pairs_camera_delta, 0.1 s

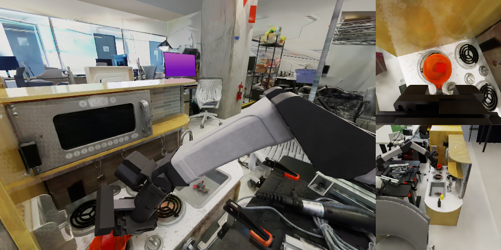R -135 289 418, -56 77 30, -39 -57 73, 16. Camera 481, 2 -93 -36

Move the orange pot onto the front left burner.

position x=-6 y=+2 z=+1 rotation rx=+0.1 ry=+0.4 rz=+1.1 grip=-15
